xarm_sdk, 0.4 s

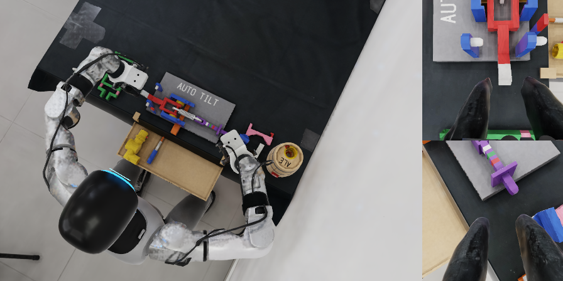R 301 -131 66, 30 52 -80, 88 -48 2, 25. L 324 190 70, 3 -50 -86, -100 -6 0, 29. Camera 101 -177 1220, 16 9 -98, 49 -87 0
right.set_servo_cartesian([300.6, -130.8, 65.9, 178.5, -37.0, 62.0])
right.set_gripper_position(269)
left.set_servo_cartesian([324.4, 189.9, 70.1, 179.8, -30.2, -86.3])
left.set_gripper_position(321)

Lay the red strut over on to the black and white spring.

right.set_servo_cartesian([300.7, -130.7, 65.8, 178.5, -36.9, 62.0])
right.set_gripper_position(275)
left.set_servo_cartesian([323.6, 184.6, 51.6, 179.5, -29.9, -86.9])
left.set_gripper_position(325)
